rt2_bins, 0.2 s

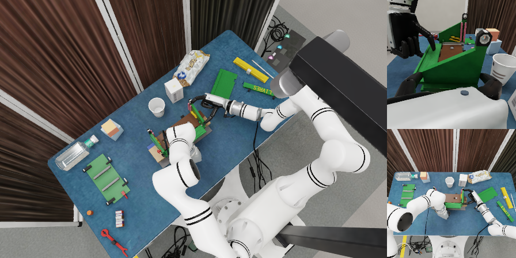R 475 -98 123, 1 98 -22, 100 -1 1, 94, tips -7 47 130, -8 156 136, -15 88 81, -33 87 76, -52 92 73. L 415 45 93, 79 -21 -57, -57 8 -82, 18, tips -7 77 136, -5 119 143, 6 89 89, 23 90 84, 42 97 82. Camera 139 207 1201, 26 -21 -94, -64 -77 0

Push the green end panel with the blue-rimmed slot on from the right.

0 128 129 128 128 128 128 134 128 128 128 128 128 128 128 128 128 128 128 128 128 128 128 128 128 128 128 128 128 193 128 128 128 128 128 128 128 128 128 128 128 128 128 128 128
